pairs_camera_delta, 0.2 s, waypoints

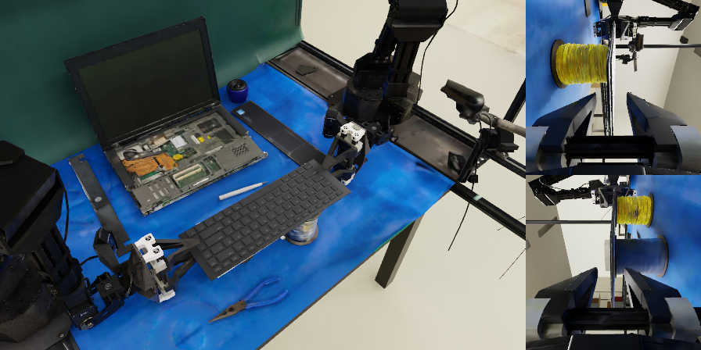R 135 -8 902, -74 49 -46, -1 68 74, 30. L -128 138 770, 81 -42 41, 2 -68 -73, 30. Camera 747, 0 -68 -73

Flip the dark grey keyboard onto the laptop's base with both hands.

R: position x=-3 y=+5 z=-5 rotation rx=-0.2 ry=-0.1 rz=-0.2 grip=-1 | L: position x=+9 y=-4 z=+0 rotation rx=-0.3 ry=+0.6 rz=-0.8 grip=-1
